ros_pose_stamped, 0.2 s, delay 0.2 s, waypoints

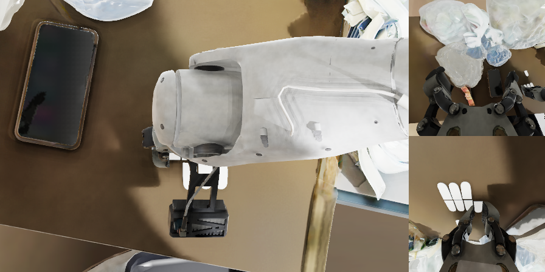R 302 92 16, 0 0 -100, 0 100 0, 16. L 455 342 250, 77 -22 -59, -27 -96 1, 120. Camera 157 214 880, 18 -18 -97, -3 -98 18
right_pose: {position: {x: 0.3020, y: 0.0918, z: 0.0163}, orientation: {x: 0.001, y: 1.000, z: 0.001, w: 0.000}}
right_gripper: {position: 0.0162}
left_pose: {position: {x: 0.4552, y: 0.3420, z: 0.2501}, orientation: {x: 0.884, y: -0.119, z: 0.447, w: 0.066}}
left_gripper: {position: 0.1202}

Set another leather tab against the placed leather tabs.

right_pose: {position: {x: 0.3020, y: 0.0898, z: 0.0143}, orientation: {x: 0.006, y: 1.000, z: -0.001, w: 0.002}}
right_gripper: {position: 0.0132}
